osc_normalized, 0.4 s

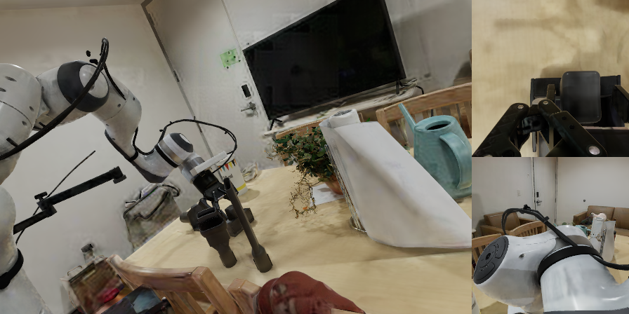R 539 302 61, 7 -56 -82, -99 -15 2, 62. Camera 163 -553 433, 47 86 -22, 76 -52 -39

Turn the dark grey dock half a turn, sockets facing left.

[-0.015, 0.094, 0.313, 0.000, 0.000, 0.000, -0.42]
